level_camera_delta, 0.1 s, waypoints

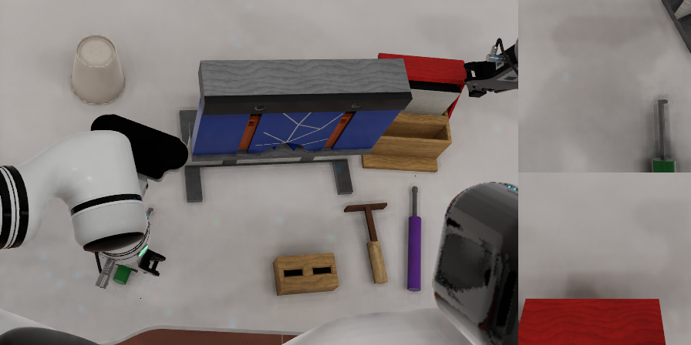R 424 727 460, 0 98 22, 100 0 2, 0. L -11 842 238, 4 99 14, 95 0 -31, 16. Camera 860, 17 90 40, 98 -18 0

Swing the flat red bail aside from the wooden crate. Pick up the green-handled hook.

R497508528496500501500 L500501497499499500484
